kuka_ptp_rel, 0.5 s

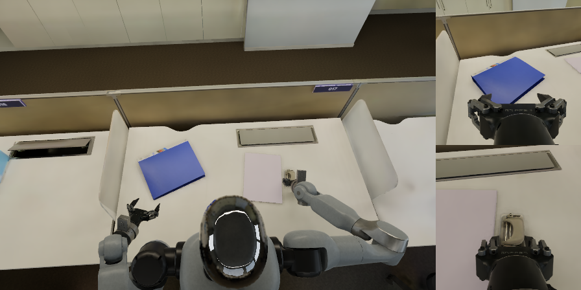R joints -51 19 -23 105 93 -17 37, 458 -396 15, 57 -8 -82, -14 -99 0, 57. L joints 128 -72 -75 -137 -29 30 32, 308 333 199, 80 -23 -55, -28 -96 -1, 102. Camera -108 33 1344, 52 -2 -85, -5 -100 0

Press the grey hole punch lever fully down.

R: PTP_REL {A1 0.17, A2 0.07, A3 0.06, A4 0.04, A5 0.20, A6 -0.24, A7 0.16}
R: GRIP(67.6)
